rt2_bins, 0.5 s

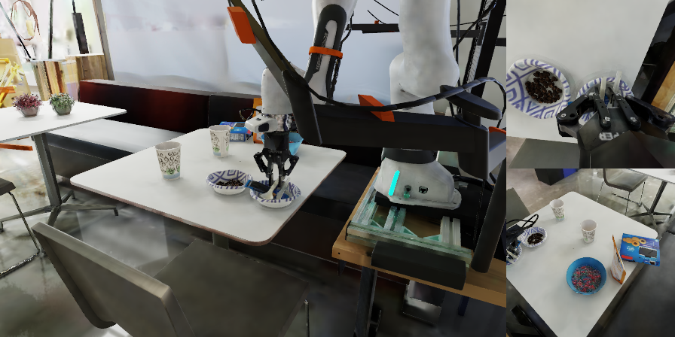R 331 146 42, 0 0 -100, -99 -16 0, 26. Camera -62 979 464, 46 -81 -38, -87 -49 0

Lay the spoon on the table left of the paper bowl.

0 127 128 128 128 128 128 182
